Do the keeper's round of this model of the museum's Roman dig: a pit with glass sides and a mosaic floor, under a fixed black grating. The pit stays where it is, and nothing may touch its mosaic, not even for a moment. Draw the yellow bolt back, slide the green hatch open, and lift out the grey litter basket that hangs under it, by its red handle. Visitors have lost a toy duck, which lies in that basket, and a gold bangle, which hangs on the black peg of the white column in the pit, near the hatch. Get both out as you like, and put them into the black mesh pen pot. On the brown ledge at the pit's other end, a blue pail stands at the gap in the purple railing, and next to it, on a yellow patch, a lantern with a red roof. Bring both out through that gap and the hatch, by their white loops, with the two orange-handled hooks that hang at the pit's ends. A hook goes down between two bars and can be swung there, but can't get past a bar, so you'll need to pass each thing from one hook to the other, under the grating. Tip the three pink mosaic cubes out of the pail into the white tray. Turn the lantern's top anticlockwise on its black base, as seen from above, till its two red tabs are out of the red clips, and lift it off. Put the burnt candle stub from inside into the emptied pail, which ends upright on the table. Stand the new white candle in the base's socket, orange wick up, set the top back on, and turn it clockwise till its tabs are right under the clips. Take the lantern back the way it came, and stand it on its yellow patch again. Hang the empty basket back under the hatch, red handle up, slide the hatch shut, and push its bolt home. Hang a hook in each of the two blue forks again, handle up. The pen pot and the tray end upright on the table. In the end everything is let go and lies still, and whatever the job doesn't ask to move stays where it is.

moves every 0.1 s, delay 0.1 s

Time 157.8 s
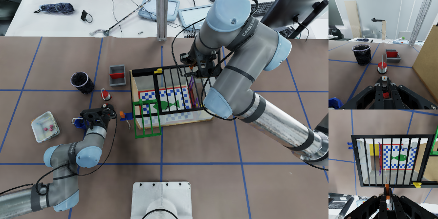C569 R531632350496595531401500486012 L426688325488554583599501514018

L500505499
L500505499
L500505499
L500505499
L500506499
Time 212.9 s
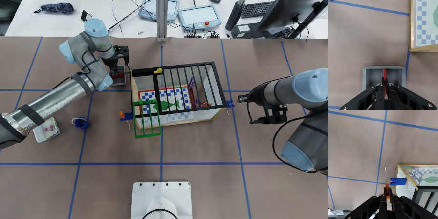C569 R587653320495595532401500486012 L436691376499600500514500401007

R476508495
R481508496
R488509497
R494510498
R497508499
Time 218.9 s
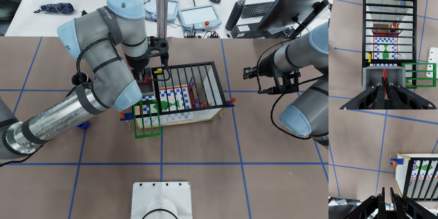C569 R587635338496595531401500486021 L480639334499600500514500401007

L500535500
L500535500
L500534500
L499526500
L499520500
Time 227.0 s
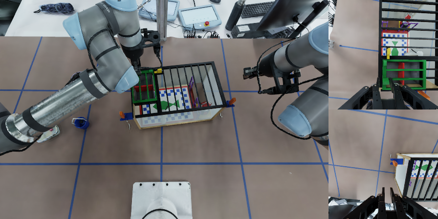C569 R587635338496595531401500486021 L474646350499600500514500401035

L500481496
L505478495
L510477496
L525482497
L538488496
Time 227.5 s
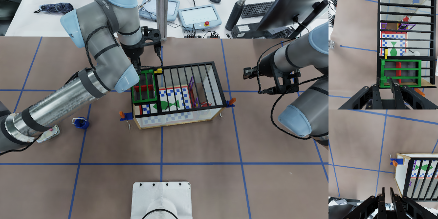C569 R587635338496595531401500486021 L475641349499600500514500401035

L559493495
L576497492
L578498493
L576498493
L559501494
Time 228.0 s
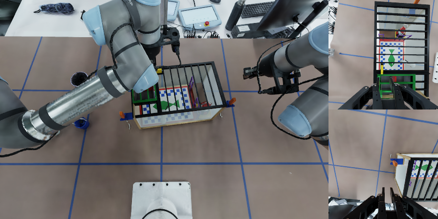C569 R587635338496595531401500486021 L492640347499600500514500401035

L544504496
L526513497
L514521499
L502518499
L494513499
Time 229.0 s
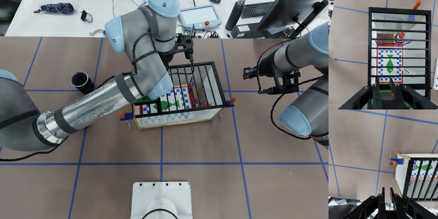C569 R587635338496595531401500486021 L501645345499600500514500401035

L492499501
L495499501
L497499501
L498499502
L498499502
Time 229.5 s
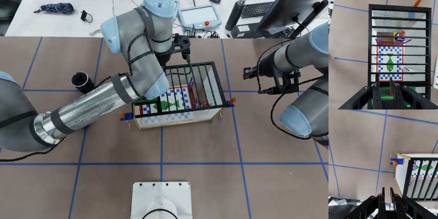C569 R587635338496595531401500486021 L498645345499600500514500401035

L498499502
L498499502
L499500501
L499500501
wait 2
L498499501
L497499501
L497498501
L497498501
L496498501
L496498501
L500500500
hold
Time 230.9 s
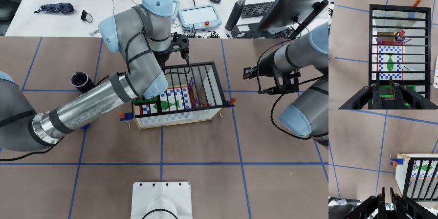C569 R587635338496595531401500486021 L498644345500600500514500401035

L501501500
L502501501
L503501501
L504501500
L505500500
L505500499
L504499499
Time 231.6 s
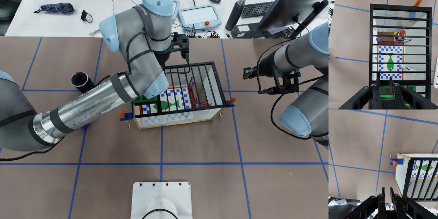C569 R587635338496595531401500486021 L498645345499600500514500401035

L504500499
L503500499
L503500499
L503488499
L503475500
L495466498
L488459497
L468464493
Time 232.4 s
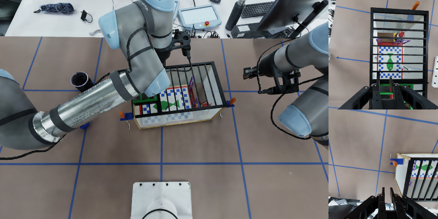C569 R587635338496595531401500486021 L498639345499600500514500401035

L452470489
L428474484
L410475480
L413477480
L421480481
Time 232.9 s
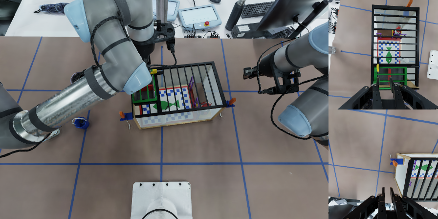C569 R587635338496595531401500486021 L479630341499600500514500401035

L444486486
L465491491
L481495495
L491497498
L496499499
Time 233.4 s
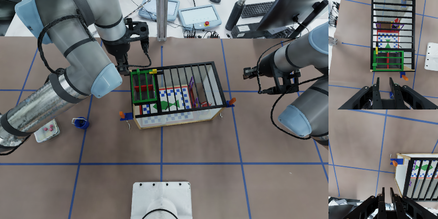C569 R587635338496595531401500486021 L466627338499600500514500401035

hold
hold
hold
hold
hold
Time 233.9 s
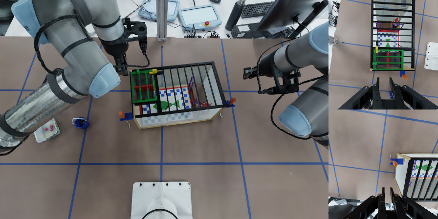C569 R587635338496595531401500486021 L465627338499600500514500401035

hold
hold
hold
hold
hold
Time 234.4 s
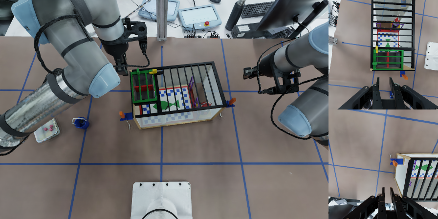C569 R587635338496595531401500486021 L465627338499600500514500401035

hold
hold
hold
hold
hold
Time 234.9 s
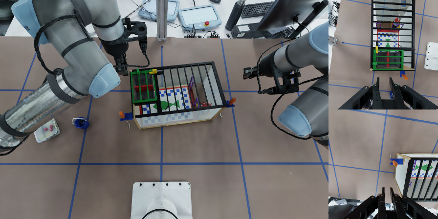C569 R587635338496595531401500486021 L465627338499600500514500401035

done
